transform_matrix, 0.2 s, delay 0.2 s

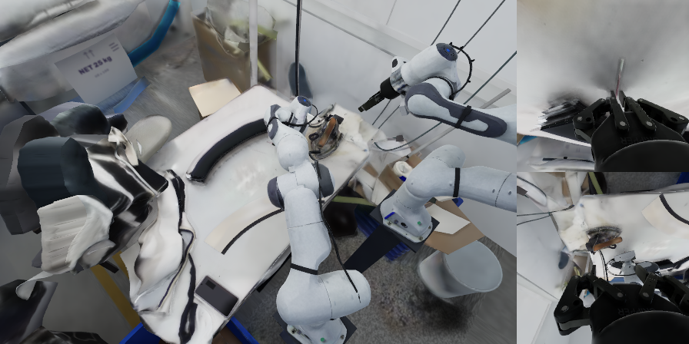R 347 -360 377, 46 1 -89, -2 100 0, 88. L 661 -178 15, 30 15 -94, -44 90 0, 15. Camera 17 525 1139, 42 -38 -83, -67 -74 0
right matrix: -0.888 -0.017 0.459 0.347 -0.015 1.000 0.006 -0.360 -0.459 -0.001 -0.888 0.377; gripper: 0.088
left matrix: -0.843 -0.445 0.303 0.661 -0.419 0.896 0.148 -0.178 -0.337 -0.002 -0.941 0.015; gripper: 0.015

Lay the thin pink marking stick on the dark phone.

left gripper: 0.000
